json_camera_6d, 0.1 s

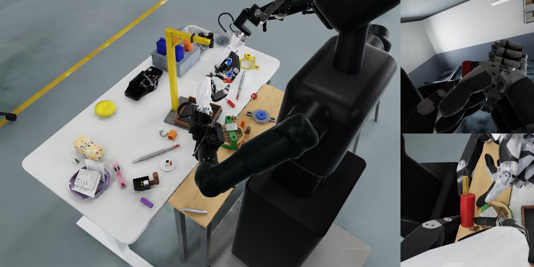R 112 -201 1278, 12 99 2, -84 9 54, 16, tips -15 125 191, -16 170 200, -26 128 150, -48 134 143, -69 139 137. L 93 -194 1254, 83 -49 26, -55 -79 26, 33, tips 57 128 192, 60 184 201, 60 135 146, 80 139 136, 101 145 128. Camera 1143, 0 -62 -78
{"right": {"position": [0.112, -0.201, 1.278], "rotation": [-0.535, 0.082, -0.841, -0.836, 0.093, 0.541], "gripper": 0.016, "thumb": [-0.015, 0.125, 0.191], "index": [-0.016, 0.170, 0.200], "middle": [-0.026, 0.128, 0.150], "ring": [-0.048, 0.134, 0.143], "little": [-0.069, 0.139, 0.137]}, "left": {"position": [0.093, -0.194, 1.254], "rotation": [-0.079, 0.362, 0.929, -0.547, -0.795, 0.263], "gripper": 0.033, "thumb": [0.057, 0.128, 0.192], "index": [0.060, 0.184, 0.201], "middle": [0.060, 0.135, 0.146], "ring": [0.080, 0.139, 0.136], "little": [0.101, 0.145, 0.128]}}

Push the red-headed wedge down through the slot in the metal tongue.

{"right": {"position": [0.112, -0.202, 1.277], "rotation": [-0.536, 0.082, -0.840, -0.835, 0.093, 0.542], "gripper": 0.000, "thumb": [-0.015, 0.125, 0.191], "index": [-0.016, 0.170, 0.200], "middle": [-0.026, 0.128, 0.150], "ring": [-0.048, 0.134, 0.143], "little": [-0.069, 0.139, 0.137]}, "left": {"position": [0.100, -0.198, 1.256], "rotation": [-0.078, 0.369, 0.926, -0.547, -0.793, 0.270], "gripper": 0.037, "thumb": [0.057, 0.128, 0.192], "index": [0.060, 0.183, 0.201], "middle": [0.060, 0.135, 0.146], "ring": [0.080, 0.139, 0.136], "little": [0.101, 0.145, 0.128]}}
